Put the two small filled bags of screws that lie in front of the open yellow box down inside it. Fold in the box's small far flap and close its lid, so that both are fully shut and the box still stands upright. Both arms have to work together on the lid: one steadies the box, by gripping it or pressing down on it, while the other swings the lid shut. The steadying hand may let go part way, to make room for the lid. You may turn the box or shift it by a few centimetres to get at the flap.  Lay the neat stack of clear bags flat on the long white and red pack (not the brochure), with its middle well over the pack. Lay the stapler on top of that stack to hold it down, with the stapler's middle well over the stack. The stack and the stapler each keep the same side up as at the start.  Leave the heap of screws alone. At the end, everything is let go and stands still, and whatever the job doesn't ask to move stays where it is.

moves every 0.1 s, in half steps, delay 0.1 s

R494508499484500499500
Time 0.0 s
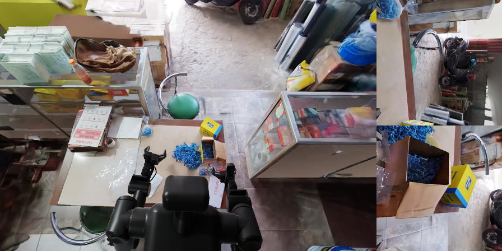C561 R561806344489558581599503511107e569765219 L454804375522524595598497479107e434771238

R490514499470500495500
R485502511470500495493e519532582
R485502511468500495493e518530594
R489502513468498493490
R487500515470500495494
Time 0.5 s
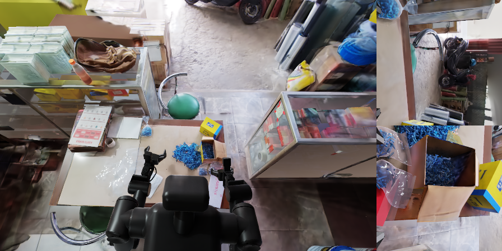C561 R559812341493579560599502510100e571769232 L454804375522524595598497479107e434771238

R485506513470504497493
R497510512466508497500
R504516504458516496493e560490612
R504514502454522498495e528492615
R506514503452532500494e525490603
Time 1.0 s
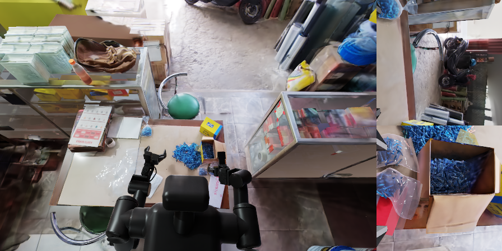C561 R554815342496590544600502507090e578771250 L454804375522524595598497479107e434771238

R504516502451536504500e576470593
R504520498453540504494e601456580
R511528493460538498500e600450565
R512520495480518494500
R502512498488510497500
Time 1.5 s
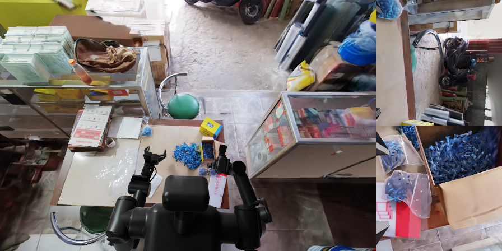C561 R553819342501599515598502478082e593764266 L454804375522524595598497479107e434771238

R496512500486518503500
R498510502488518501500
R500510502488518499494e526478526
R498512500486520501494
R498512500488518501500
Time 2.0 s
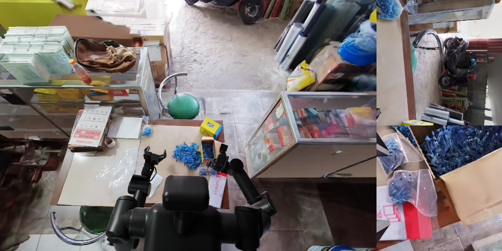C561 R552822342500600502592501461078e597760271 L454804375522524595598497479107e434771238

R500506500494510499500
hold
hold
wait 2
R500526502
R500554504500498500500
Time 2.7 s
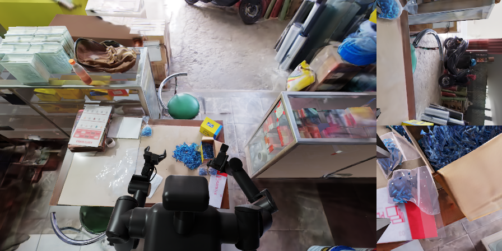C561 R552824342500600500590500457077e598759274 L454804375522524595598497479107e434771238

R498566500
R498562500e499496516
R496548498e503492514
R504534498
R502516500500500498460
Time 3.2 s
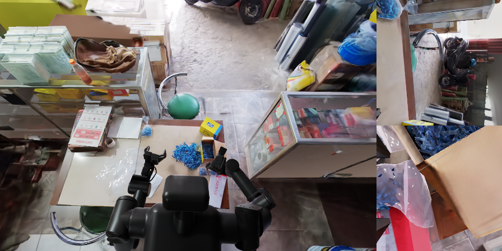C561 R552838342500600500591500458077e597759276 L454804375522524595598497479107e434771238

R500506500500500500460
R496500502502500500460
R496502500500500500460
R498502498500500500460
R498502498500498500460
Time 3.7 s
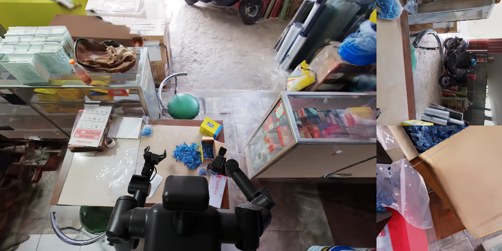C561 R552839343501600500591500458061e597758276 L454804375522524595598497479107e434771238

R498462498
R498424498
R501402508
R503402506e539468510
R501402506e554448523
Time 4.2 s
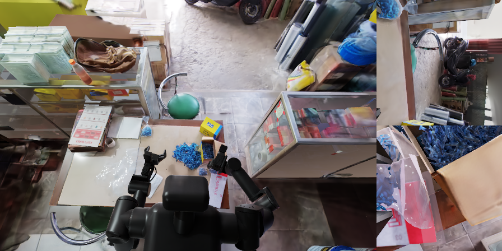C561 R551822341500600499591500458048e601755276 L454804375522524595598497479107e434771238

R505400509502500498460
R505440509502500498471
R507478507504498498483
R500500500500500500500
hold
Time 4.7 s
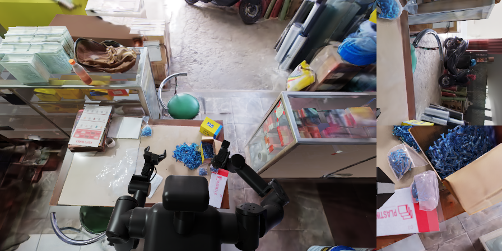C561 R551810342500600500591500458000e609747281 L454804375522524595598497479107e434771238

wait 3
R505520511500488500540
R508536519500480500540
R510538521500482498533
R505520514502490498514e506476527
R503516512502490500540e510472527
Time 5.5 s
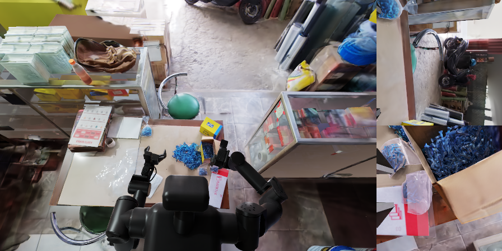C561 R552816345500600499595500468040e607746284 L454804375522524595598497479107e434771238

R511516513502488498540
R511518513500490498531
R505514509500492500513
R501512508500494500500
R501512508500494500500e500484518
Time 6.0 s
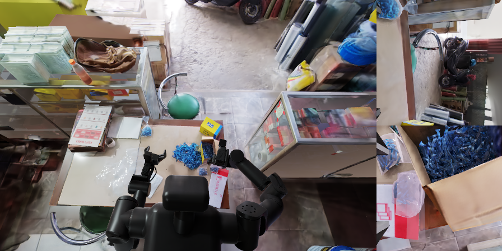C561 R554820347500600500597500476084e607743288 L454804375522524595598497479107e434771238

R501512508500492500500e500482520
R509510511502492498500
R507506507
hold
hold
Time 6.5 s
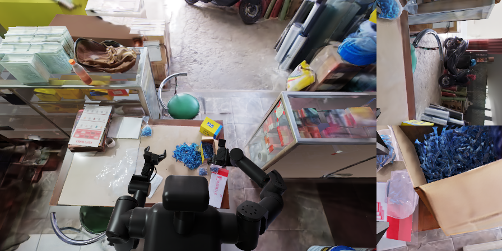C561 R554823349500600500598500480084e607741291 L454804375522524595598497479107e434771238

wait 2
R500526500500504500500
R498548498500506500500
R499546492498506500500
R499538494
R500532498
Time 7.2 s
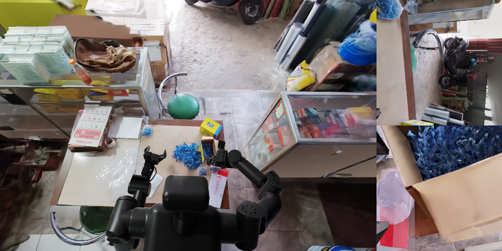C561 R554830349500600501597500477084e605743291 L454804375522524595598497479107e434771238

R500530496
R500526496
R500522496
R500512496
R498512496
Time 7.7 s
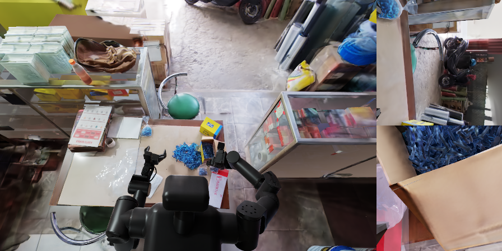C561 R554836349500600501597500477084e603745291 L454804375522524595598497479107e434771238

R498514498
R500518496
R500518496
R500512496
R498504496498500500460
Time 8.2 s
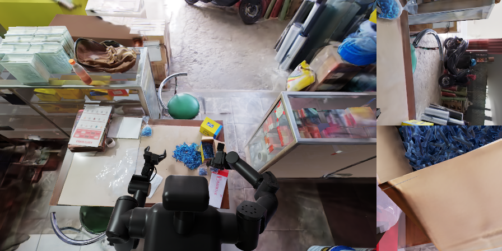C561 R554839349500600501597500477084e601746292 L454804375522524595598497479107e434771238

R500502498498500500460
R500502498500500500460
R500502498500500500460
R500502498500500500460
R500502498500500500460
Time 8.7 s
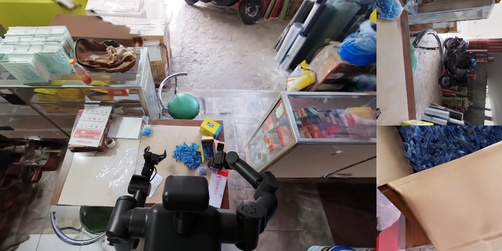C561 R554839349500600500597500477061e601746292 L454804375522524595598497479107e434771238

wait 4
R500472498
R500444498
R501410508
R501390512
R501380516
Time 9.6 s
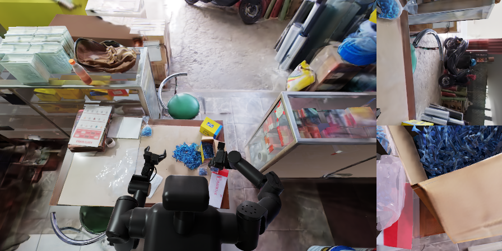C561 R554828347500600499597499477061e606743290 L454804375522524595598497479107e434771238

R501378514
R501426514
R501472512
R502494504
R502494504
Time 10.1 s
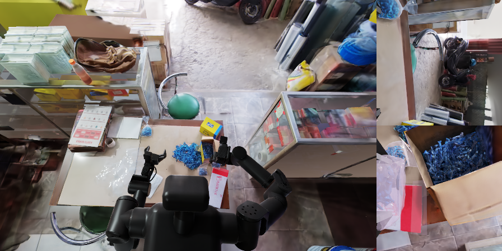C561 R554810348500600500597500477061e610738290 L454804375522524595598497479107e434771238

R502494504
R501494506
R502496504
R500496504
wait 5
R497500510502484498490
R494500520506468497490
R490498525508464497490
R490498525508464497490
R492498525509462495490e489474535
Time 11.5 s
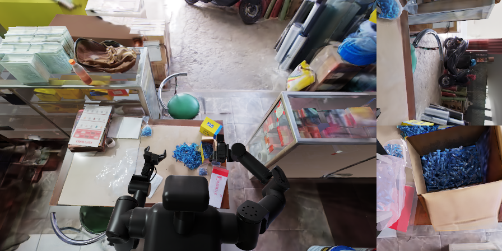C561 R553810352501600505600499498061e608736294 L454804375522524595598497479107e434771238

R492498525509462495490e489474535
R494496526511462495490
R492496525510464497490
R492498523508464497490
R492498523509464495490
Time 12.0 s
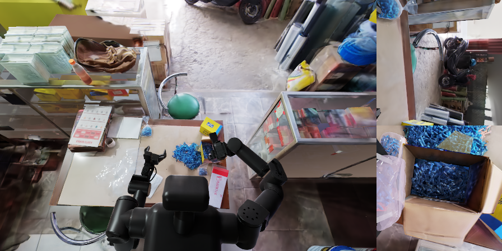C561 R551809359502599514595494531061e605732301 L454804375522524595598497479107e434771238

R490498523509464495490
R488498521506462497490
R490498521508462497490
R490496521509462495490
R488498519509462495490
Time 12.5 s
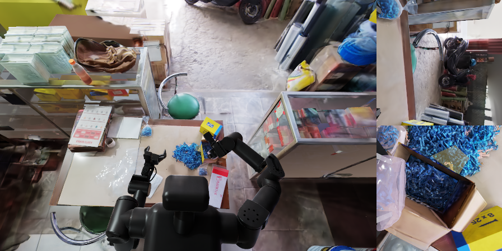C561 R549809365499598522579487560061e602729306 L454804375522524595598497479107e434771238

R488496521509462495490e502464518
R490498521509462495490e505458516
R498496524509462495490
R498498522509464495490
R498498520509464493490
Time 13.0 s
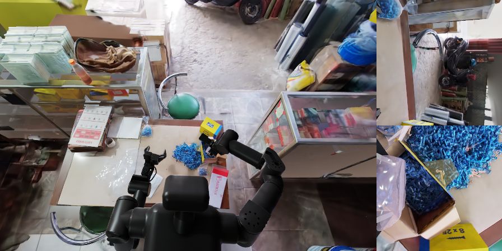C561 R546808371493596528554480582061e602721309 L454804375522524595598497479107e434771238

R498500518509462495490
R498500520509462495490
R500500520509464495490
R496500520509464495490
R498500520509464495490
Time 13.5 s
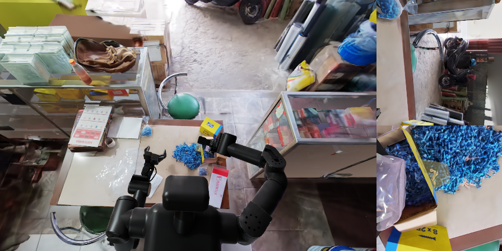C561 R544808377486593533523471593061e603714311 L454804375522524595598497479107e434771238

R500502520509464493490
R502504522509464493490
R500506522509464495490
R501534514504476496490e492520501
R503564508502488496490
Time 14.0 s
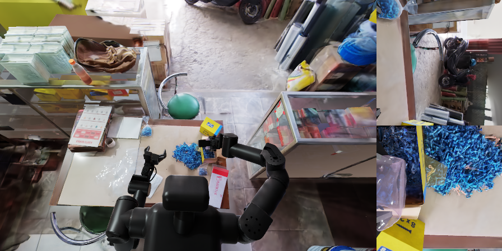C561 R542808383478591535492463592061e603712312 L454804375522524595598497479107e434771238

R498566496498494498490
R499566494
R502570496
R503560492
R503550492
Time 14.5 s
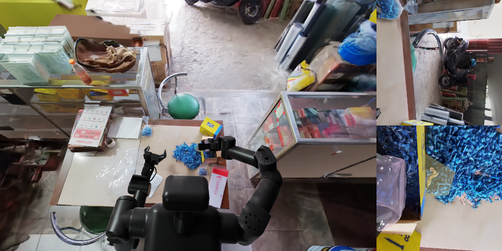C561 R542823384478591534488462592061e598720313 L454804375522524595598497479107e434771238

R500544498
R501532494500500500514
R501514494500500500511
R500504496500498500509
hold
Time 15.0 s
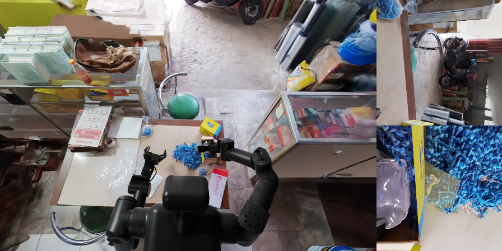C561 R542830383477591535488462592070e595724313 L454804375522524595598497479107e434771238

R502504498
R504504498
R502502498
R501460492
R503418486
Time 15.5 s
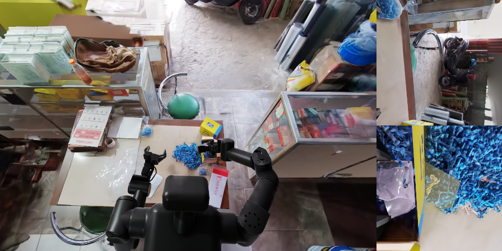C561 R543828382478592534487463592071e598722312 L454804375522524595598497479107e434771238

R505390492e552450483
R505388494e548454478
R500432500
R497472506
hold
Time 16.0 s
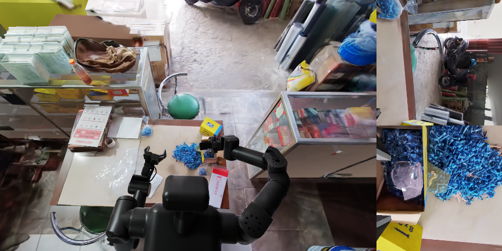C561 R543810380477591534487462592071e606714309 L454804375522524595598497479107e434771238

hold
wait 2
R497500488496516500500
R492502473492532501500
R479502462489536505500
R477502462489536505500
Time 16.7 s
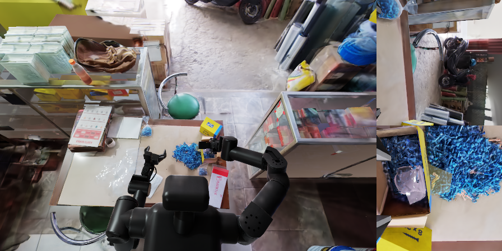C561 R543810376484593534505467594071e605716309 L454804375522524595598497479107e434771238

R479502464489536505500
R479504462489534505500
R481504462489536505506
R481504462489536505506
R479504464489536505505
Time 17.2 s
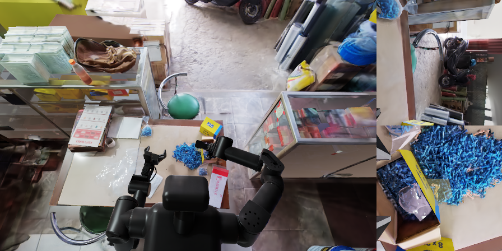C561 R541810368491595530535475590074e601724308 L454804375522524595598497479107e434771238

R481506464488538505500
R481506462487538507500
R481508462489538507500
R482510460487538507500
R480510458487538507500e476540482
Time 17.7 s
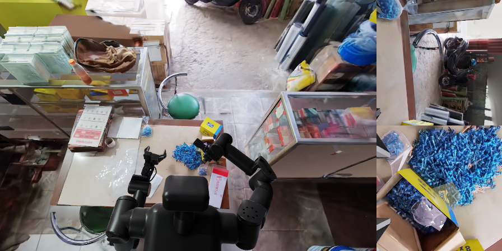C561 R538810359498597524563483575077e594739304 L454804375522524595598497479107e434771238

R487508465488538505505
R489510463488538505505
R489510463488538503505
R494512461488538501500e525494488
R495520463488538503500e527492488
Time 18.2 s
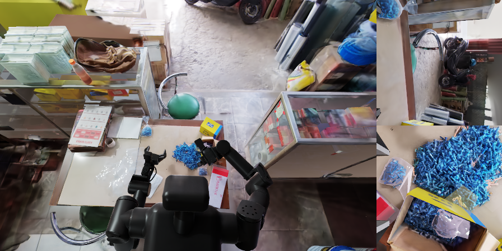C561 R534811350500599514586493550082e593746300 L454804375522524595598497479107e434771238

R501522472490536501500
R498530476490534501500
R496534478490528501500
R496528482492524501500e508498497
R495520488494520501500e510490503
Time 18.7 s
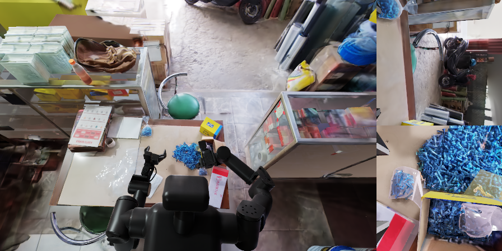C561 R533817344501600505597498522083e596747296 L454804375522524595598497479107e434771238

R503516492496512500500
R499514494496512502500
R499516492496512502500
R499516492496512500500e506494503
R499516494496512500500e505490507
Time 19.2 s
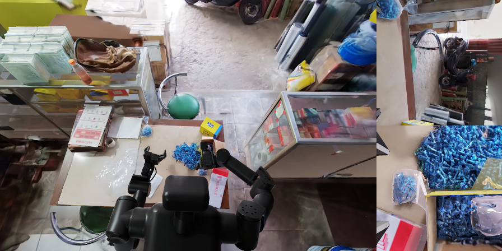C561 R533822341500600501600500509083e597746296 L454804375522524595598497479107e434771238

R502508498498506500500
hold
hold
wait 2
R498532500500502500500
R498562502
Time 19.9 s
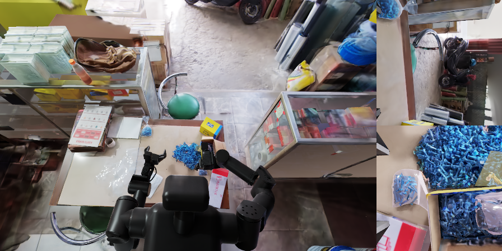C561 R533824342500600500600500506083e597746296 L454804375522524595598497479107e434771238

R497546494
R497544494
R496558498
R499558492
R499542492
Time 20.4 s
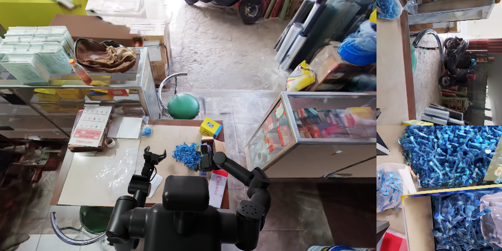C561 R533837342500600500600500505083e593748296 L454804375522524595598497479107e434771238

R496520496500500500460
R496508496500500500460
R496502498500500500460
R498502498500500500460
R496502498500500500460
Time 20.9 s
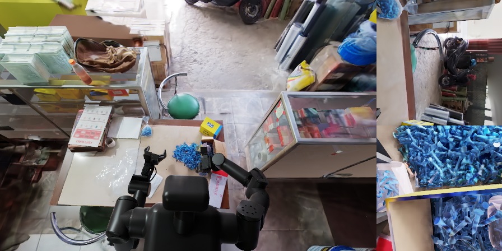C561 R533841342500600500600500505063e592749296 L454804375522524595598497479107e434771238

R496502498500500500460
R498460498
R498418496
R499394506
R501394510
